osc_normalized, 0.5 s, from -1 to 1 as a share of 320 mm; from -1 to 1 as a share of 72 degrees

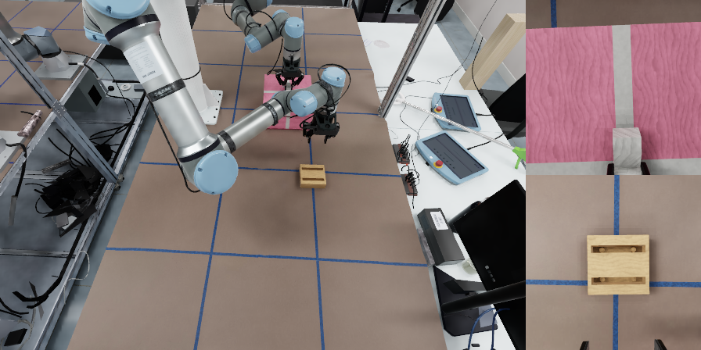R 593 -366 165, -1 0 -100, -100 -1 1, 65. L 480 -12 145, 0 0 -100, -100 0 0, 27. Camera 401 -1120 1004, -2 56 -83, 100 4 0

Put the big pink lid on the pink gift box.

[0.000, 0.000, 0.000, 0.000, 0.000, 0.000, -0.48, 0.001, 0.000, 0.001, 0.000, 0.002, 0.001, 1.00]
